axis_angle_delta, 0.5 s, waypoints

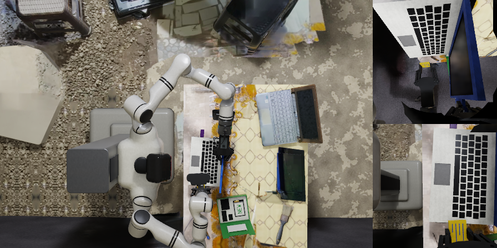R 253 -137 131, 0 0 -100, 100 2 0, 35. L 343 4 264, -3 -94 -34, 99 -7 10, 6. Camera 201 215 1998, -1 -3 -100, 100 0 -1

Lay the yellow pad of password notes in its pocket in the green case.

right position: 5.6 -6.3 -1.9; rotation: 0.08 0.08 0.99 3.7; gripper: 2.1
left position: -5.5 0.6 -1.6; rotation: -0.05 -1.00 0.03 19.8; gripper: 0.0
